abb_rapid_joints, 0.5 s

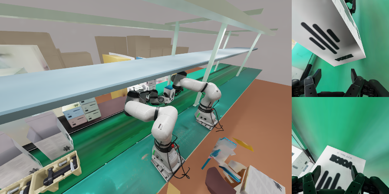R joints -146 -79 106 -117 105 60 -10, 507 -407 44, 14 77 -62, -90 -16 -40, 70. L joints -157 -89 114 -109 157 151 -37, 482 -208 42, 45 -69 -56, -85 -14 -52, 70. Camera -245 678 790, 67 -52 -53, -61 -79 1
T_ROB_R: MoveAbsJ [-146.0,-78.6,106.2,-116.7,104.7,60.5,-9.7], vmax, fine, tool0;
T_ROB_R: g_MoveTo 70.5;
T_ROB_L: MoveAbsJ [-157.2,-88.5,113.9,-109.1,157.1,150.8,-37.1], vmax, fine, tool0;
T_ROB_L: g_MoveTo 70.3;

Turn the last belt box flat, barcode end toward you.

T_ROB_R: MoveAbsJ [-143.0,-77.4,107.1,-119.4,105.8,61.2,-8.8], vmax, fine, tool0;
T_ROB_R: g_MoveTo 70.2;
T_ROB_L: MoveAbsJ [-157.4,-88.6,113.9,-108.8,157.0,150.8,-37.0], vmax, fine, tool0;
T_ROB_L: g_MoveTo 70.2;
